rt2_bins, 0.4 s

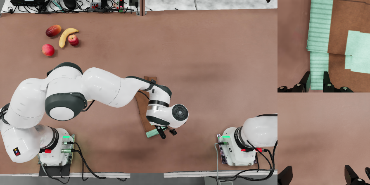R 524 -573 497, -7 -1 -100, -8 -100 2, 90. L 73 -134 17, 1 0 -100, 89 46 1, 25. Camera -94 19 1036, 36 2 -93, 0 -100 -2

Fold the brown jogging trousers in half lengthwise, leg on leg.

0 128 128 128 128 128 128 0 128 128 128 130 128 127 254
